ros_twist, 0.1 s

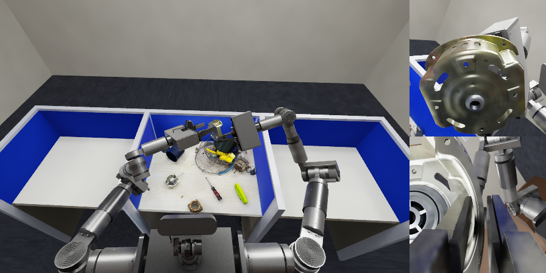R 416 -121 658, -16 95 -27, -65 -31 -70, 9. L 434 -63 718, 48 -88 -5, -76 -44 47, 80. Camera -124 -40 1292, 66 -2 -75, -3 -100 0

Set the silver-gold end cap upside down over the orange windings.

right_twist: {linear: {x: 0.000, y: 0.000, z: 0.000}, angular: {x: 0.00, y: 0.00, z: 0.00}}
right_gripper: {position: 0.000}
left_twist: {linear: {x: 0.012, y: -0.031, z: 0.005}, angular: {x: 0.06, y: -0.27, z: 0.09}}
left_gripper: {position: 0.079}
